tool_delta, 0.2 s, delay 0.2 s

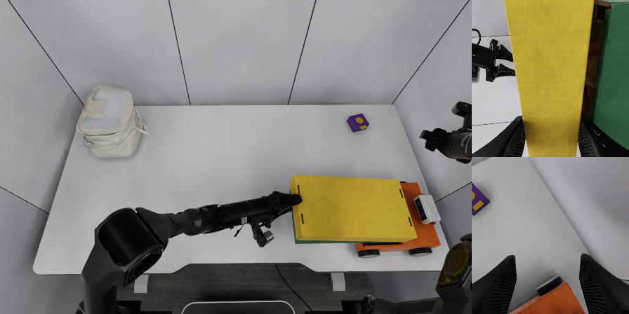R 529 623 383, 26 82 51, 88 0 -47, 49. L 152 701 254, 97 11 23, -12 99 0, 42. Camera 856, 0 87 49, 100 0 0

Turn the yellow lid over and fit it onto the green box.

R500500500500500500501 L502505499500500499495
